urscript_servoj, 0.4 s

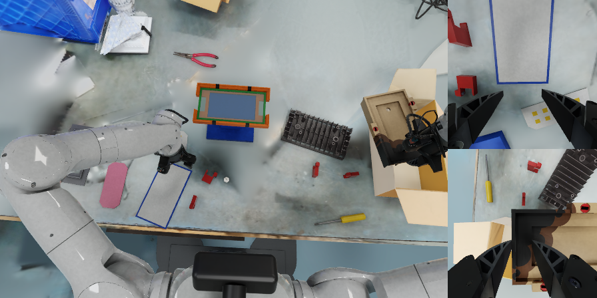R joints 59 -35 -88 -75 33 -23 72, 380 -508 198, -6 3 -100, 98 21 -5, 34. L joints -24 -51 53 -106 31 -39 -35, 374 192 41, 0 0 -100, 32 95 0, 81. Camera 99 18 1038, 31 2 -95, 5 -100 0
servoj([1.0265, -0.6057, -1.5303, -1.3149, 0.5684, -0.3970, 1.2631]) # right
rq_move(159) # right
servoj([-0.4234, -0.8858, 0.9171, -1.8433, 0.5487, -0.6887, -0.6088]) # left
rq_move(26) # left

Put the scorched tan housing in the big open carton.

servoj([0.8390, -0.5215, -1.4700, -0.9522, 0.7540, -0.5034, 1.3421]) # right
rq_move(255) # right
servoj([-0.4260, -0.8883, 0.9211, -1.8433, 0.5482, -0.6871, -0.6055]) # left
rq_move(21) # left
